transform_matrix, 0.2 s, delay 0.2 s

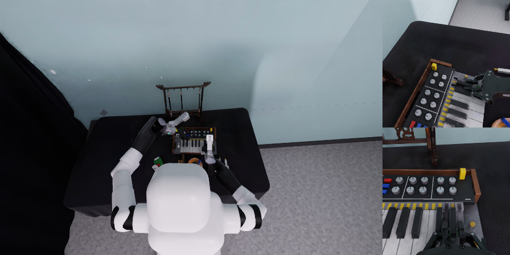R 533 -137 49, 86 -3 -52, -3 -100 0, 17. L 566 1 132, 22 -66 -72, -95 -31 0, 30. Camera -148 -30 1257, 57 1 -82, -1 -100 -1
right matrix: 0.517 -0.032 0.855 0.533 -0.015 -0.999 -0.028 -0.137 0.856 0.001 -0.517 0.049; gripper: 0.017
left matrix: 0.223 -0.951 0.215 0.566 -0.680 -0.309 -0.664 0.001 0.698 0.001 -0.716 0.132; gripper: 0.030

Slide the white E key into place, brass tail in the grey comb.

right matrix: 0.549 -0.035 0.835 0.491 -0.021 -0.999 -0.028 -0.142 0.835 -0.003 -0.550 0.076; gripper: 0.030
left matrix: 0.223 -0.951 0.215 0.566 -0.680 -0.310 -0.664 0.001 0.698 0.002 -0.716 0.132
